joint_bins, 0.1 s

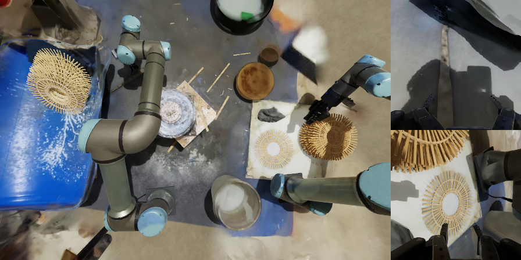R joints 63 -73 97 -70 -89 -88, 388 -425 150, -62 34 -70, -62 34 71, 36. L joints 83 -29 47 -92 -70 52, 794 511 -13, -21 38 -90, 88 48 0, 75. Camera 351 196 928, 5 -5 -100, -9 -99 5

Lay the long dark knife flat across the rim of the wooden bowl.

128 128 128 128 128 128 106 128 128 130 129 130 126 217
